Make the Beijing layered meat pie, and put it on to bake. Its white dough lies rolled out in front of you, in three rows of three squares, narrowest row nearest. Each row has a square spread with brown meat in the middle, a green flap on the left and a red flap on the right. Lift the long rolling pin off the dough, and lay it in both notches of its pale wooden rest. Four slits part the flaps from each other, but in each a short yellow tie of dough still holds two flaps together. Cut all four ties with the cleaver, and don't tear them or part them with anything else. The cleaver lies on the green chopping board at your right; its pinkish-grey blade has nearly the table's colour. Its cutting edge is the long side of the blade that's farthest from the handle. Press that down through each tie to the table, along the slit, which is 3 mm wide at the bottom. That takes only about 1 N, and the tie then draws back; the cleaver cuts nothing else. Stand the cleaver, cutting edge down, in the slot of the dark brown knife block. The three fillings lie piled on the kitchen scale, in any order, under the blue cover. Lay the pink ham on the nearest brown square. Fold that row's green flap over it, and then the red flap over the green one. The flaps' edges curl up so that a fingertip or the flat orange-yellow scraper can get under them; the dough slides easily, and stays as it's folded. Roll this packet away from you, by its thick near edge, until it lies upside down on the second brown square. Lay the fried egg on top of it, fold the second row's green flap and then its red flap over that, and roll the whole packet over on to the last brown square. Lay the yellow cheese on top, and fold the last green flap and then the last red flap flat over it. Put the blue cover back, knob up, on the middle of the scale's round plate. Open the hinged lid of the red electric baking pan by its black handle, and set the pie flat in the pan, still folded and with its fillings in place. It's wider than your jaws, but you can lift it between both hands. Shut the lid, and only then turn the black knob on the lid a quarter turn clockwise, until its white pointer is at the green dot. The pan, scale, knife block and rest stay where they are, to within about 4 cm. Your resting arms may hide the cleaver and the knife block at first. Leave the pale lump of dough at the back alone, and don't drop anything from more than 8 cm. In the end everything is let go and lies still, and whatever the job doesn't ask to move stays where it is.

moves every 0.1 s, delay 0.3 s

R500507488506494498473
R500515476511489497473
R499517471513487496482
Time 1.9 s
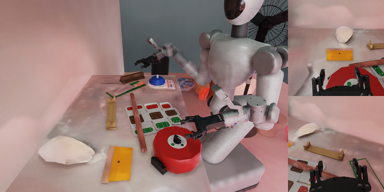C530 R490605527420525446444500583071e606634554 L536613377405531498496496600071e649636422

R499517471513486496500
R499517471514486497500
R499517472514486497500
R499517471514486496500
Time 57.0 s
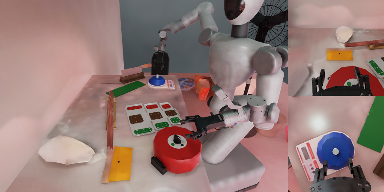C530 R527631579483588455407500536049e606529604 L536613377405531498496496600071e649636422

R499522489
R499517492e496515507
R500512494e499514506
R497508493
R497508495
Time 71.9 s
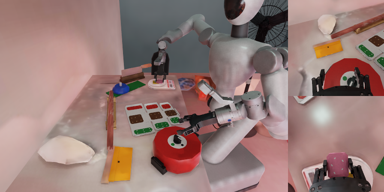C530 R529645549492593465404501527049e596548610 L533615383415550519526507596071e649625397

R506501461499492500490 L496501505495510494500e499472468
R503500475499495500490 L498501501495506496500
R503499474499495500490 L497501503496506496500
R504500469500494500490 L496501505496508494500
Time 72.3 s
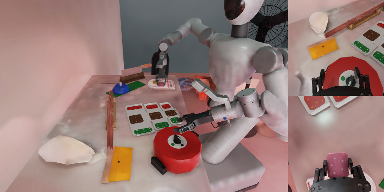C530 R531646537494594465402501519049e591555610 L531616385421556526537510592071e649619389

R506500460499492500490 L495500504495509494500e493470474
R503500474499495500490 L497499502496506497500e498475480
R503500473498495500490 L498501500495506496500
R504501469499494500490 L497502505496509494500
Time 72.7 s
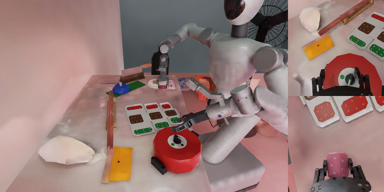C530 R533647526497594465401501511049e584563608 L530616387429563531548512587071e646611381

R506500462499492500490 L495500504495510494500
R504500475499495500490 L496499502496506497500e493477487
R503500474499495500490 L496498502496506497500e494475487
R504501469500494500490 L498502502495508494500
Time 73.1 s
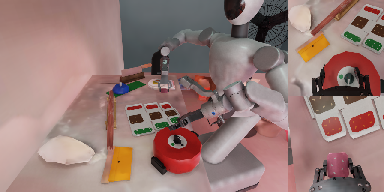C530 R535647514500593464400501502049e577573604 L529617389438570535559513580071e643602374

R506500462499493500490 L496500504495509494500
R503500476499495500490 L496498503497506497500
R504500475500495500490 L495498505497506497500e488481494
R504501469500494500490 L496501506496508495500e483477493
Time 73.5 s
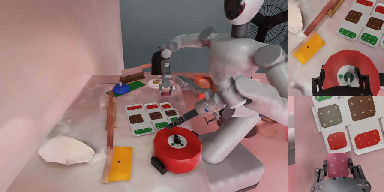C530 R537648502503593464400501494049e569581598 L528618391447576537568512572071e638594370

R506501462499493500490 L495499502494509494500
R503501476500496500490 L496498502496506496500
R504504477500496499490 L495498505496507496500
R503509471500495500490 L496501506495511494500e481466496
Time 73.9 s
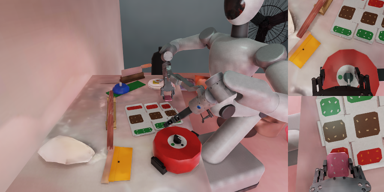C530 R538648491506593465401501486049e561587589 L527618393456581538576511564071e632587368

R505509472499495500490 L495499506495510495500
R504512480 L494498502494508495500
R502516486 L496499505496508495500
R503516488 L496499502496507496500
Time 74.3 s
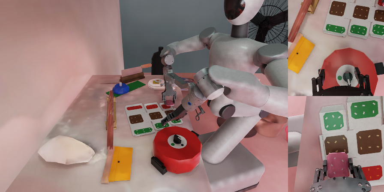C530 R540651480508593465402501480049e555591580 L526619395468587538585508553071e624579367

R503513491 L497499502497506497500
R502510493 L497499501497504498500
R502509495 L497499502497504497500
R501508497 L498500503497505496500
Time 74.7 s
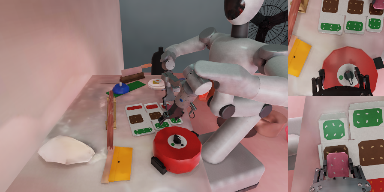C530 R541656474508593465402500478049e553594575 L524619397478590537590505543071e618568368

R501507498 L497499502497505497500
R501507498 L498499502497505498500
R501507497 L498500502497505497500
R501507497 L498500502498504497500
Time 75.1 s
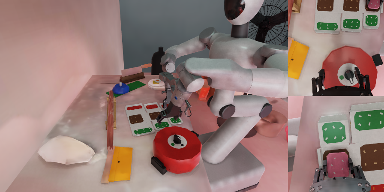C530 R541659473508593465402501478049e553596573 L524619398484592535593502537071e613561370

R501505498 L498499500498503498500
R501503499500500499514
R501501500500500500513
R501500500500500500510
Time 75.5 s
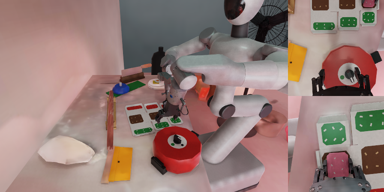C530 R541662472508593465402501478049e554598572 L523620399490594533595499531071e609555372

hold
hold
hold
hold
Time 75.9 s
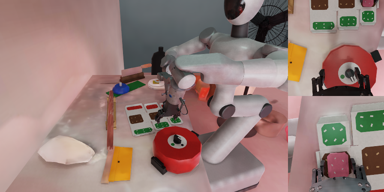C530 R541662471508593465402500478061e554598572 L523620399491594532595499530071e608554373

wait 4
R499486504500497501500 L503505508499507503478
R498472509500494502500 L507509516498514506478
R495477506499496503500 L507507511499509504485
R494489506498491505500 L507508511499509504500e506492498
R496494508498485507500 L508511515498514506500e506491498
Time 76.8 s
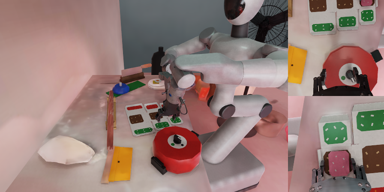C530 R542659473510593465403501476061e553596573 L523620401490594532597502523058e609554373

R495494511499483509500 L511511517497516507500
R496494511499483509500 L510511518498516507500
R495494511498483508500 L510511518498516507500
R495494511498483508500 L511513518498516506500
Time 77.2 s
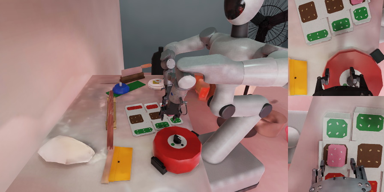C530 R540654476508593465408493461061e552589577 L526624407488594532599511505049e611553372

R495495511499483508500 L512513519498516506500e503497499
R496495511499482508500 L511513519498516507500e503496500
R496494511498483508500 L510511518497517507500
R496494511498483508500 L510511519498517507500
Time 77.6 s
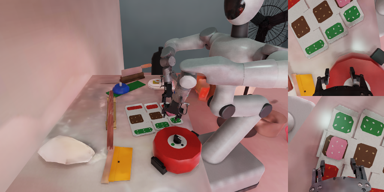C530 R538652480506593464423482439061e553584582 L530628415486594532596521480049e613553370

R496495511498483508500 L511512520498516506500
R495495511498483508500 L512513519498516506500
R495494511498483508500e505486509 L511512520499516506500
R496494510498483508500e505487509 L511513520499516506500
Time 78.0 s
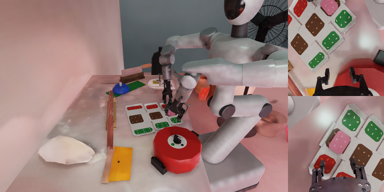C530 R537650485505593463444472422061e555580586 L533633423484594532585529457049e614553370

R495494511499483509500 L511513519498516507500
R496494511499483508500 L512513520498516506500
R495495512498483508486 L512512521498517506500
R494496513498483508486 L512512521498517506500
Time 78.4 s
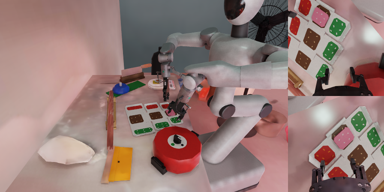C530 R535648489504592462469465412061e558576590 L537637431482593533569535437049e613554370

R495498515499485507491 L511512520499515506500e498511500
R495498514499488506500 L509510517499513505500e498512499
R495499512499490505500 L508508514500510503500
R497499506499494503500 L505504509500505502500
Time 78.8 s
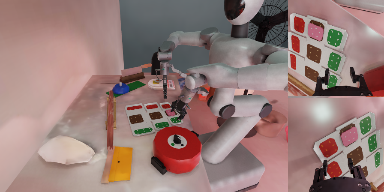C530 R533647494503592460496460408049e561574594 L541642438481592533548538421049e612555370

R498499505499495502500 L504503508500504502500
R498499506499494502500 L503504507500505502500
R497500506500495502500 L504505507500506501500
R497500505500496502500 L504504507500505501500
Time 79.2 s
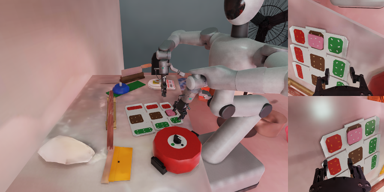C530 R532646498503591459510459409048e564572596 L543645443480592535536539416049e611558371

R498499505499496502500 L504504506500504502500
R498499505499496502500 L504504506500504502500
R498500505499495502500 L504504506500504501500
R499500503500497501500 L503502504
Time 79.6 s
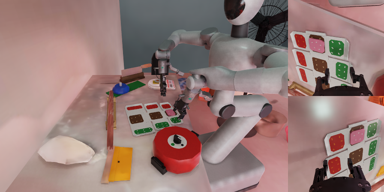C530 R531646500503591459518459410048e565572597 L544646445480591535529540413049e611559371

L502501503
L502501502
L501501501
hold
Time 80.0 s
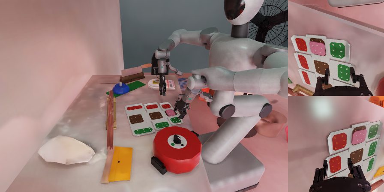C530 R530647502503591459523459412048e566571598 L545647447480591536525540412049e610559371

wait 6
R504507491 L502515502
R507515482 L503530503
R510517482 L505531504
R510519480 L503522503
R510523476 L501517502
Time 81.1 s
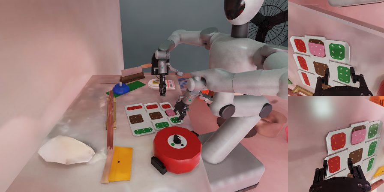C530 R530648500502591459523459412048e564572597 L545651447480591536524540412049e609561371

R509517483 L500510501
R505513495 L500507502
R501513500 L499506503
R502512501 L499505504
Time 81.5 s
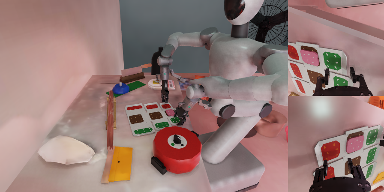C530 R534655491503591458523459412048e560577592 L546659448481591536524540412049e607565372

R501510501 L499504505
R500508501 L498502506e497507502
R501507501 L499502507e497507502
R501506501 L500502506
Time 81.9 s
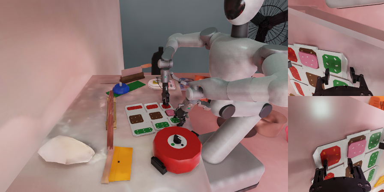C530 R534659490503591458523459412048e559578590 L546661449481591536524540412049e606566373

R501505502 L500501505
R502505503 L500498506
R502505503 L501496506
R502505503 L501491506
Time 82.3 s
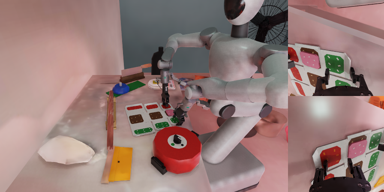C530 R534660489503591458523458412048e559579590 L545661450480591536524540411049e605568374

R502505503 L500487507
R502505503 L498483509
R502505503 L498481511
R502505503 L497480513
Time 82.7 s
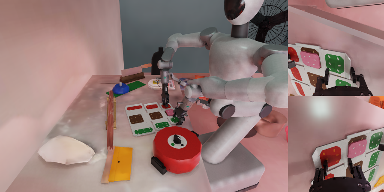C530 R534660489503591458523458412048e559579590 L545660451481592535525539411050e605567374

R502505503 L497481515
R502505503 L498491504
R502505503 L501499494
R502505503 L500509497
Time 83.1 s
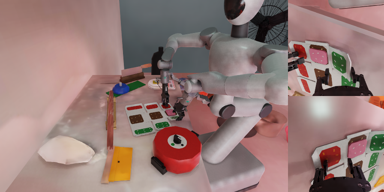C530 R534660489503591458523458412048e559579590 L545654454481591536525540412050e604565374

R502505503 L498515505
R502494503 L498503511
R502483503 L498487513e495502503
R495476512 L495480516e494500504
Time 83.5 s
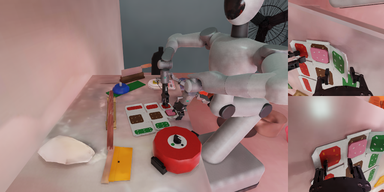C530 R534660489503591458523458412048e559579590 L544655454480591536524540412049e604565374

R490476522e515490516 L495482519
R491486517e512495512 L497489513
R492487517 L495494513
R492482523 L494496516
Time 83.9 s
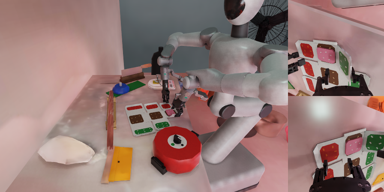C530 R534653493504591459523459412048e560576592 L543651459481591536525540412049e601566376

R491486518 L496497512
R495495507 L497499510
R499500501 L496501513
L495501519
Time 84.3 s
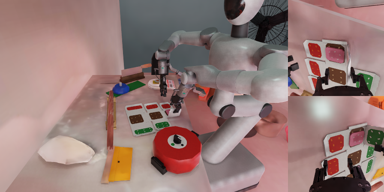C530 R531647500504591459523459412048e565573597 L542649465481591536524540412049e597565379

L495501521
L495504522
L495508521
L496512519e489515513
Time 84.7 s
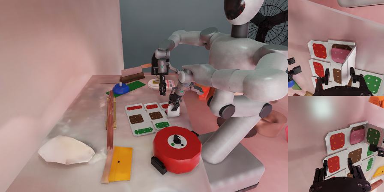C530 R530646501503591459523459412048e565572597 L540650471481591536525540412049e593566383

L496514516e491516512
L498515512
L498514509
L500512506
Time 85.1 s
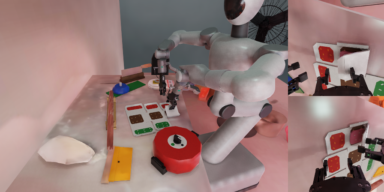C530 R530646501503591459523459412048e565572597 L538653478480591536524540412049e588570388

L500509503
L500505501
L501504500
L502499499
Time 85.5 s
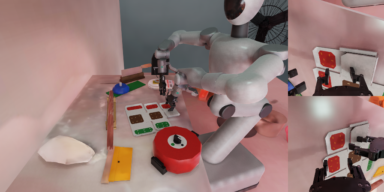C530 R530646501503591459523459412048e565572597 L537658481480591536524540412049e586574391

L502495498
L502492498
L499491498
L499492499
L499492498
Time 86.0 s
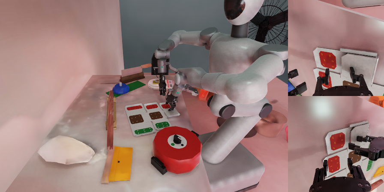C530 R530646501503591459523459412048e565572597 L538657482481591536525540412049e586573391

L499492498
L499492498
L500494499
L500497500
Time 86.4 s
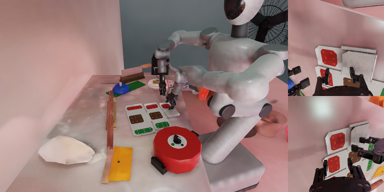C530 R530646501503591459523459412048e565572597 L537655481481591536525540412049e586572391

hold
hold
hold
hold
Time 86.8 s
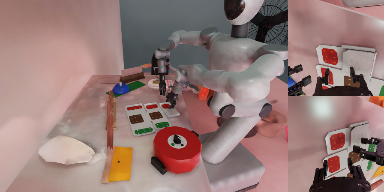C530 R530646501503591459523459412048e565573597 L538653481481591536524540412049e587571390

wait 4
R503515499500499500500 L502503489
R506530498 L506506478
R508531498500499499500 L506507476500499500500
R506523497 L504510488
R504518495 L502513497
R503513495 L502512500
R503509496 L502509501
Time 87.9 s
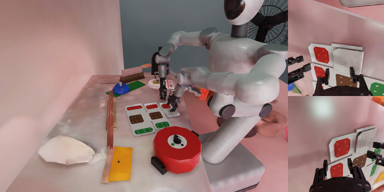C530 R531655500503591459525459412048e565575596 L539655474480591536525540412049e590571386

R502506495 L501506501
R502504494 L501505501
R502503494 L502505500
R502502495 L502505500
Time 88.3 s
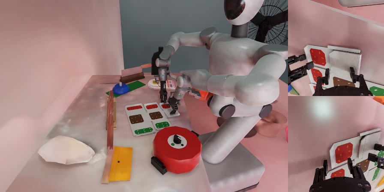C530 R532660498503591459525459412048e563577595 L539658474480591536525540412049e591572385

R502501495 L502505500
R502499495 L502505500
R502497495 L503505500
R503494495 L503505500
